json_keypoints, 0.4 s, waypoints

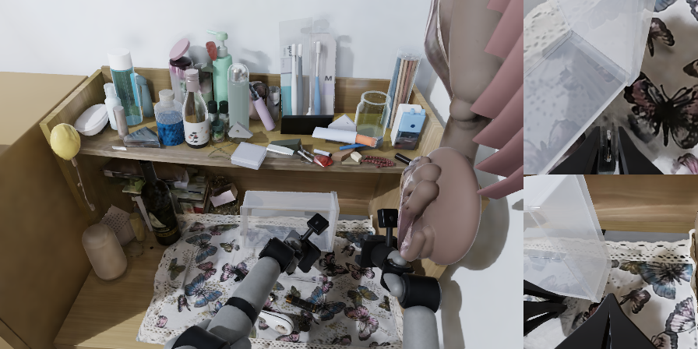R 586 -211 131, 84 29 -46, 23 -96 -18, 0. L 608 -101 27, 48 -52 -70, -74 -68 0, 13. Camera 29 19 803, 76 4 -65, 7 -100 2
{"right": {"points": [485.2, -245.6, 185.5, 583.9, -201.7, 132.4, 588.5, -220.8, 128.9]}, "left": {"points": [550.2, -38.1, 111.6, 595.6, -112.1, 27.2, 619.8, -89.9, 27.1]}}

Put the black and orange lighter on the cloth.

{"right": {"points": [485.2, -245.6, 185.7, 584.0, -201.8, 132.7, 588.6, -220.9, 129.1]}, "left": {"points": [529.7, -13.3, 146.9, 572.5, -87.6, 61.3, 597.9, -66.2, 61.8]}}
